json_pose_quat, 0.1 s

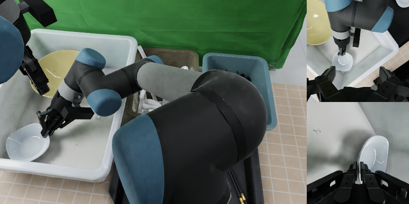R 361 383 45, -47 51 -72, -49 53 69, 7. L 334 303 351, 0 -2 -100, -64 -77 1, 85. Camera 4 -2 792, 57 8 -82, 14 -99 0
{"right": {"position": [0.361, 0.383, 0.045], "rotation": [0.135, 0.341, -0.864, -0.347], "gripper": 0.007}, "left": {"position": [0.334, 0.303, 0.351], "rotation": [0.008, 0.941, -0.338, 0.001], "gripper": 0.085}}

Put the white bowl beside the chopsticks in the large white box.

{"right": {"position": [0.359, 0.383, 0.040], "rotation": [0.138, 0.339, -0.863, -0.348], "gripper": 0.022}}
